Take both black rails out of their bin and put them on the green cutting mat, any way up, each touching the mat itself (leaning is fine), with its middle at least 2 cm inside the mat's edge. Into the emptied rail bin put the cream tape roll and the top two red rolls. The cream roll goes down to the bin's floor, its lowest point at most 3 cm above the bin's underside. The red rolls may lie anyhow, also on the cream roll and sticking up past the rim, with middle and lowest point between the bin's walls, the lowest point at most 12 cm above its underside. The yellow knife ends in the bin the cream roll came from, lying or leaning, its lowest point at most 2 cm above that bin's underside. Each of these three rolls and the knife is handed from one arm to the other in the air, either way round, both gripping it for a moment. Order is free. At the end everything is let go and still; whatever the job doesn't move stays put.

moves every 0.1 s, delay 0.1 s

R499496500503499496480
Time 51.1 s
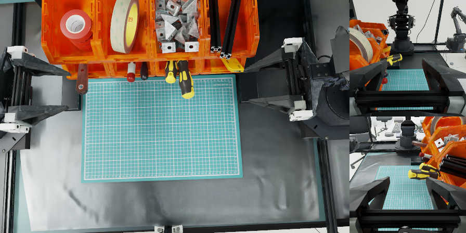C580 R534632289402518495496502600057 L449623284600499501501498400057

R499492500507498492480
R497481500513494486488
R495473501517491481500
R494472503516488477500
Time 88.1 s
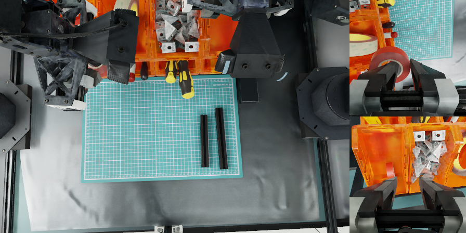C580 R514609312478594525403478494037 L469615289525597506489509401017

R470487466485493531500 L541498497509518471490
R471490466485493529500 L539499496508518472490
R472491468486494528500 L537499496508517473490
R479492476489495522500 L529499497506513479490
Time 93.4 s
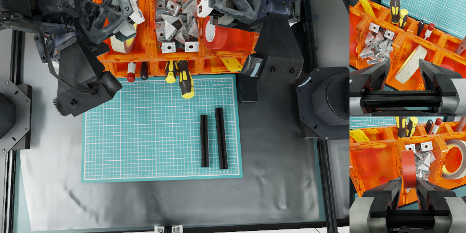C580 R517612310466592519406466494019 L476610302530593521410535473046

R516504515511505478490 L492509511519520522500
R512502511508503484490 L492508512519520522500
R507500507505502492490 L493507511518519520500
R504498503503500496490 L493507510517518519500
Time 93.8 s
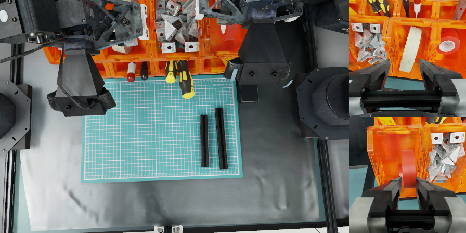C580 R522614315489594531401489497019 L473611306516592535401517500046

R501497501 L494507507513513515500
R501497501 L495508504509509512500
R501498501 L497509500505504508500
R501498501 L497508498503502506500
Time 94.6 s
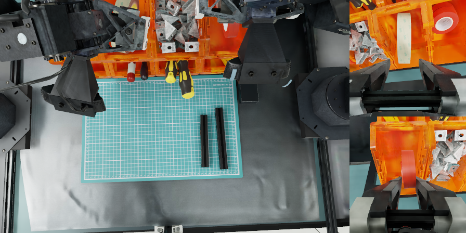C580 R523614316492594533400492497018 L472612311508587549402498519046

L498505497500501503500
L498503498
L499502499
hold
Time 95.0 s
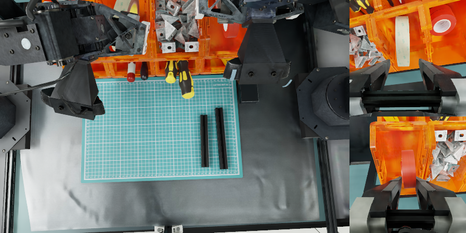C580 R523614316492594533400493496018 L471613310506587549402496520046

hold
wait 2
R500512503 L503508507500500498500
R499523508 L506516514499501497500
R500536511 L505518517499501496500
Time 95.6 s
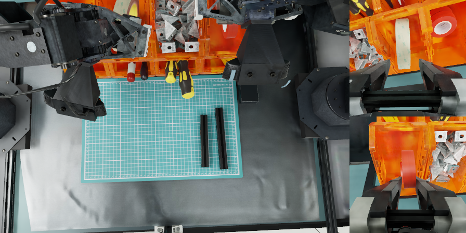C580 R522616316492594533400493495018 L472616310506587549403495522046

R502542514 L502515520499499496500
R505538511 L500512518500498497500
R505532507500503502490 L499511515500498497500
R505523504 L499505510500499497500
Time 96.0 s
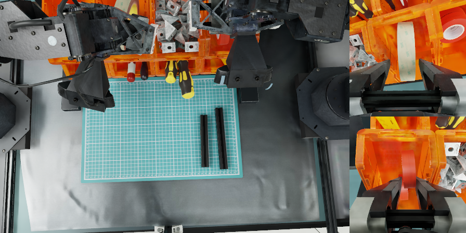C580 R522630319492594533400494494018 L474623315508587548403496523046

R505516503 L498499507500498497500
R505508503 L497494504500498497500
R505503503 L497494504500498497500
R504503503500502500514 L497493505500498497460
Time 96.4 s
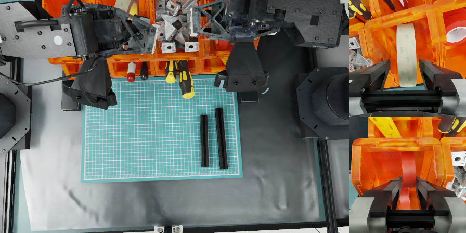C580 R522634319491594534400492495018 L474625316508587548403496524046

R504504503500502499510 L497493504500498497460
R504504503500502499507 L498494503500498498468
R503503503 L498496502500499499479
R503502502 L500497502500499499479
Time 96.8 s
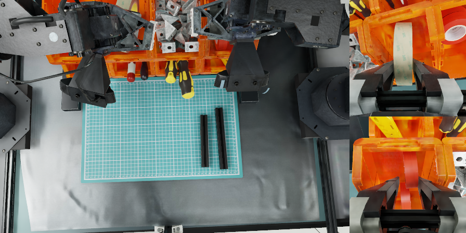C580 R522634319491594534400492495027 L474624317509587548403497522023

R502502502 L500497501500500499479
R502489499 L500486500
R502475497 L500474498
R499458491 L501462493
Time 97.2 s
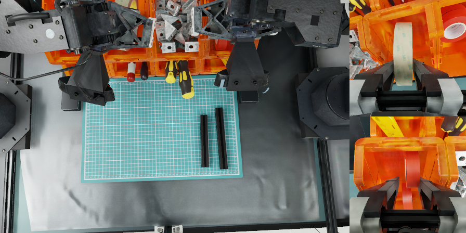C580 R523634319492594534400493497026 L473621317510587548402499521023

R497448487 L503458486501503500490
R489444475496502502500 L506474462503509500490
R484441466492505503500 L508490439505514499490
R479456466484512506522 L512502424506520498490
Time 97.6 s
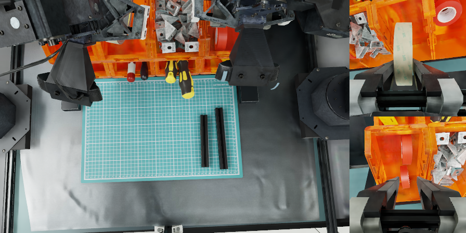C580 R521617315492594532400492501026 L473609311513586550403500524023

R478471470479518509522 L511504422507523497490
R477484477476522510512 L515507445506528497490
R478489482474523510500 L520509464505532498490
R479490484474522510500 L523509484504532498490
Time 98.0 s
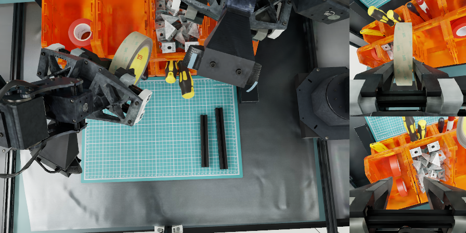C580 R513607305488599511405486528047 L479610288530582549415501552023

R479490485474522511500 L523510490503530498490
R478489483474522512500 L517509495502523499490
R478489483474522512500 L512507499501515499490
R479489484475521511500 L507504500501508500490
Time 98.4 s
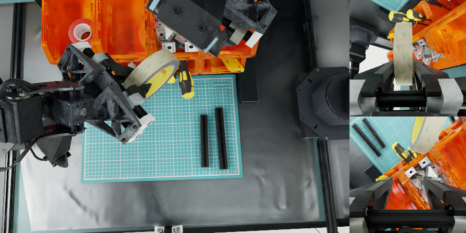C580 R506605300477596486420489559047 L485612285547580538436501577023

R482489484477520510500 L504503499501504501490
R487489487483515509500 L501502499
R492488489488510508500 L501503499
R498489492493504506500 L501503499
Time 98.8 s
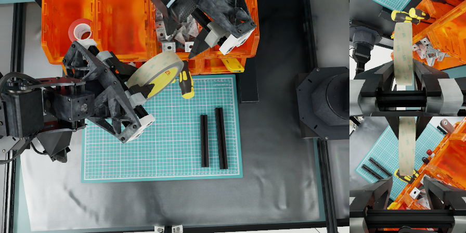C580 R499604297464588471437500578047 L486613285548579537439501579023

R502490494496501504500 L501503499
R504490496498500503500 L501502499
R504491496 L501503499
R504491497 L501503499
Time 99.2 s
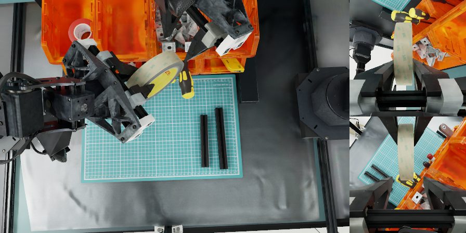C580 R498604296461587468440503580047 L486613285548579537439500580023

R504490496 L501503499
R503493498 L501502499
R501496499
R501498500
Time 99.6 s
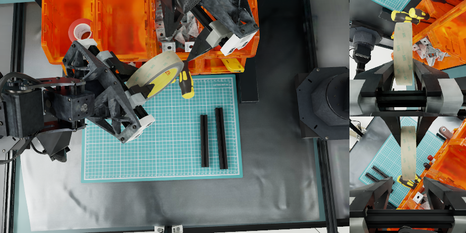C580 R499602295460585467440502580047 L486613285548580537440500580023

hold
hold
hold
hold
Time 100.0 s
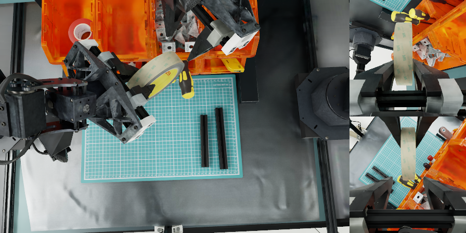C580 R499602295459585467440502580047 L486613285548580537440500580023

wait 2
R492506495
R486511491
R482518488
R482523486
R484525488
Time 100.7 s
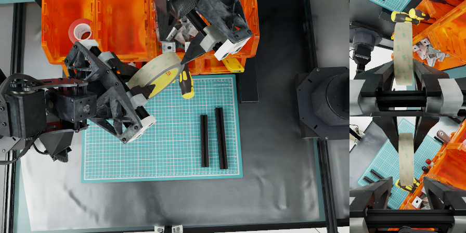C580 R497602294457584468440500580047 L486613285548580537440500580023

R486525491
R490519493
R493514495
R496510496500499498460
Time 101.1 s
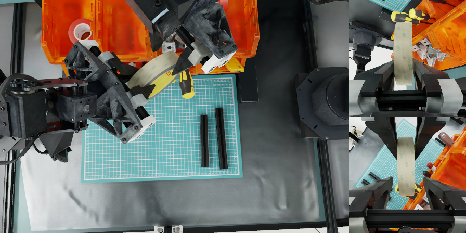C580 R493608291457585468440501580047 L486613285548580537440500580023

R496509496500499498460
R496509496500499498466
R495508499501499498475
R496508499500500498476
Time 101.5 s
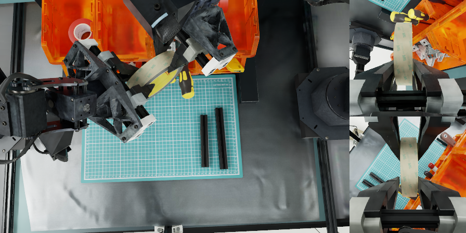C580 R493608291458585467440501580026 L486614285547580537439499579023

R496506499500500499476
R496506500
R497506500
R496506500 L501498500500500499523
R496506500 L501499500500500499523
R496506500 L500499500500500499519
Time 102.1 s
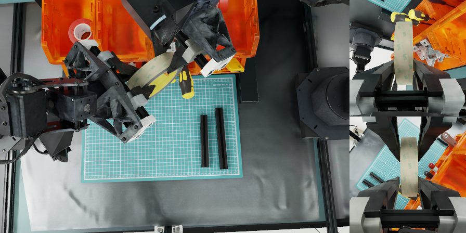C580 R492609291459585468440501580026 L487613285548580537440500580033

R500500498 L498500500
R501498497 L498500501
R501498498 L498500501
R501498498 L498500501
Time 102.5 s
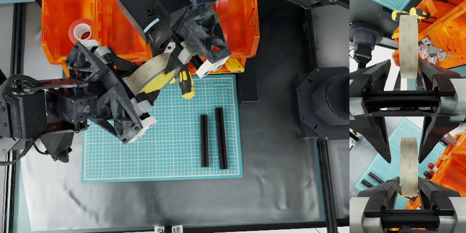C580 R492611291459585468440501580026 L487613285549579537440500580044

R501498499 L495495498
R501498499 L492489495
R513496501 L487479492
R525493503 L484473489
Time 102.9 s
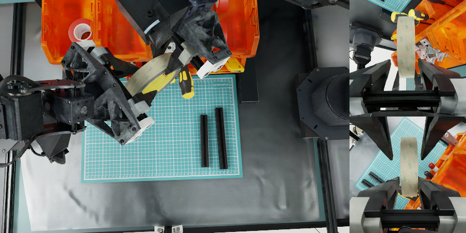C580 R492611290460586467440502580026 L485612284547580537439499580044

R546488506505494499490 L485475490
R560484511509489497490 L488479492
R556486514516483494490 L493487496
R547490514520479492490 L497492500
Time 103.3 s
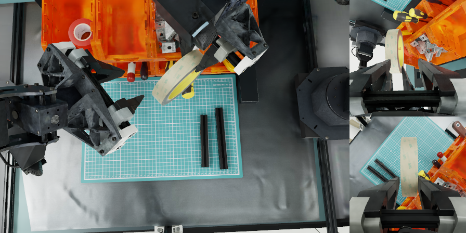C580 R504609291464588468434500575026 L481605281548580537439500580044

R535493512522477490490 L499496501
R529492509522475490490 L500497501
R525493507522474490490 L499496502
R522497509522475489490 L499498501
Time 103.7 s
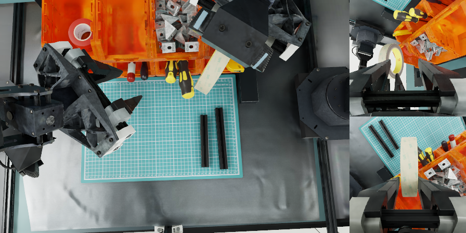C580 R518606295481597483415492552026 L481604280548580537439500579044

R520498510523475489490 L500498501
R520498511523475488490
R520498518522476489490
R520497525521478490490
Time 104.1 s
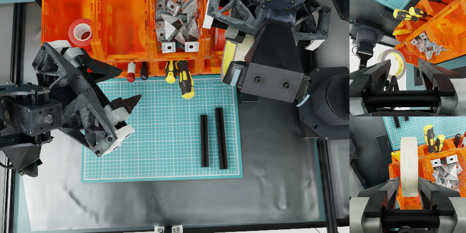C580 R526605298495600508401494515026 L481604280548580537439500580044

R515498531515486493490
R510498533509493496490
R506498524504499498490
R505499516503502498490
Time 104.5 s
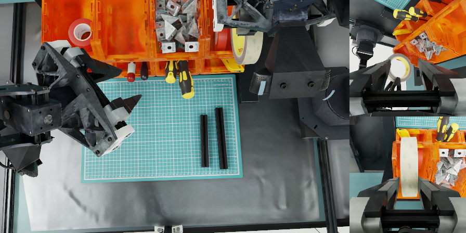C580 R530605305499597522400500495026 L481603280548580537439500580044

R504499507
R503499505
R503500504
R503499504
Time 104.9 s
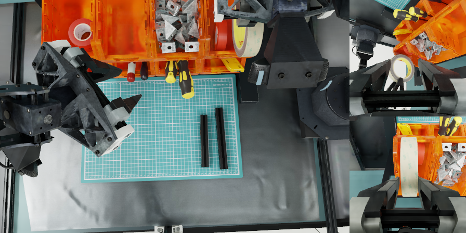C580 R530605308499597523400500497026 L481603280548580537439500580044

R502500504
R502499503
hold
hold
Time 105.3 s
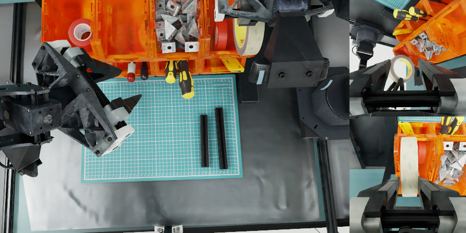C580 R530605308500597524400501496026 L481603280548580537439500580044

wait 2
R501506510
R502512519
R503522525
R503529525
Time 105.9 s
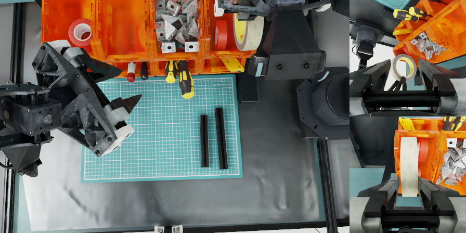C580 R531607312501597525400501496026 L481603280548580537439500580044

R502531517
R501529510
R500523504
R500517501
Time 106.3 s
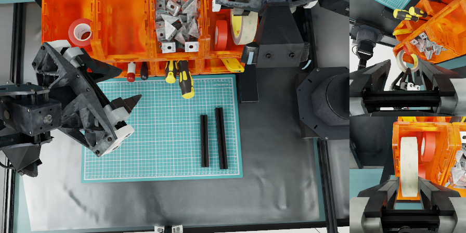C580 R531617319501597525400501497026 L481603280548580537439500580044

R500510500
R500505500
R501502499499500500514
R501501499499500500514
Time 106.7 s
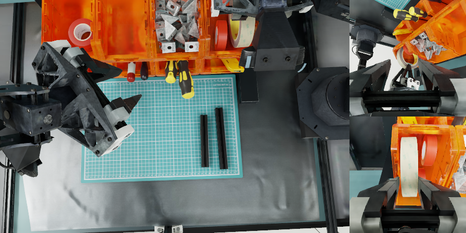C580 R531620319500597525400501496026 L481603280548580537439500580044

R500502499499501500511
hold
hold
hold
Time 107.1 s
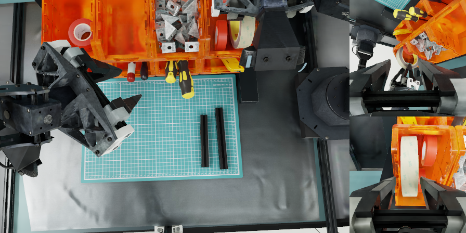C580 R532620319500597524400501496037 L481603280548580537439500580044

hold
R500489497
R500478494
R500477477500500500508
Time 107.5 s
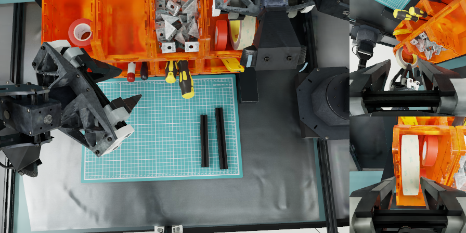C580 R532620318501597524400501497037 L481603280548580537439500580044

R499484460500499500508
R499503442500495500505
R501516435500492500500
R504539456498483500500
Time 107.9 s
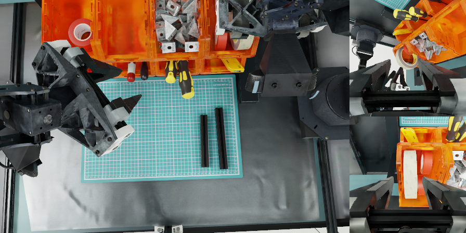C580 R533616305501597523400502497045 L481603280548580537439500580044

R506556480496475499500
R506563502495473499500
R506563510495473499500
R504549511496480500500
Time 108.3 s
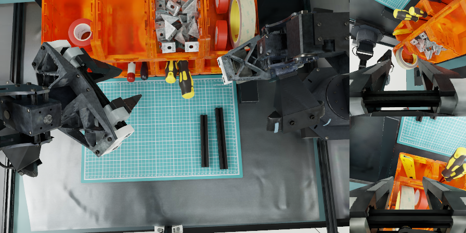C580 R535634298496598518405502468045 L481603280548580537439500580044

R503537509497485500500
R501519504498492500500
R500509501499496499500
R500502499
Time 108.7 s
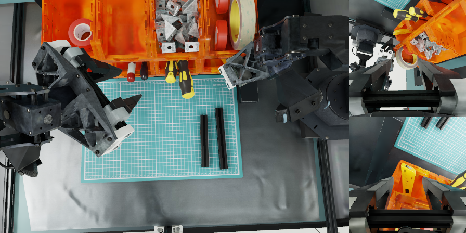C580 R537645301493599514411501454045 L481603280548580537439500580044

R500502499
R500502499
R500502499
hold
hold
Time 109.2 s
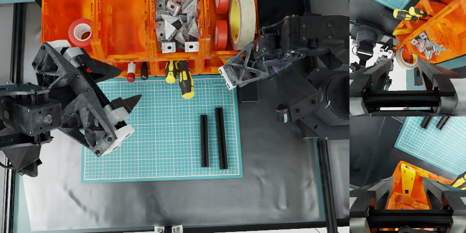C580 R537646301493599514412501453045 L481603280548580537439500580044

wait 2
R500503499505501502500
R500505499509501504500
R501508496518502509500
R501509495524502512500
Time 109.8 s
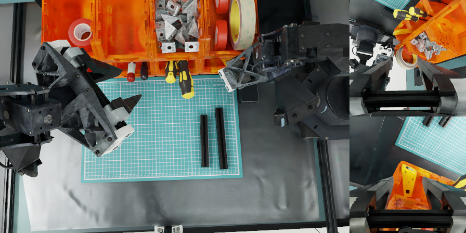C580 R537647301493598518411502454045 L481603280548580537439500580044

R501510494529501514500
R501510496532500515500
R501510497533500515500
R500509497533500515500
